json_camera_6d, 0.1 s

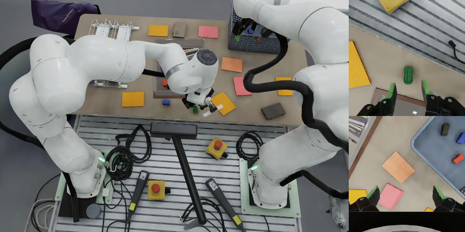R 307 -355 1141, 0 41 91, 81 -53 24, 88. L 97 -47 1150, -1 41 91, -89 41 -20, 46. Camera 1082, 1 -41 -91
{"right": {"position": [0.307, -0.355, 1.141], "rotation": [-0.581, -0.743, 0.332, 0.814, -0.528, 0.241], "gripper": 0.088}, "left": {"position": [0.097, -0.047, 1.150], "rotation": [0.458, 0.812, -0.363, -0.889, 0.414, -0.195], "gripper": 0.046}}

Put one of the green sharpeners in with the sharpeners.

{"right": {"position": [0.307, -0.355, 1.141], "rotation": [-0.579, -0.745, 0.331, 0.815, -0.527, 0.241], "gripper": 0.088}, "left": {"position": [0.097, -0.047, 1.154], "rotation": [0.442, 0.818, -0.369, -0.897, 0.400, -0.189], "gripper": 0.046}}
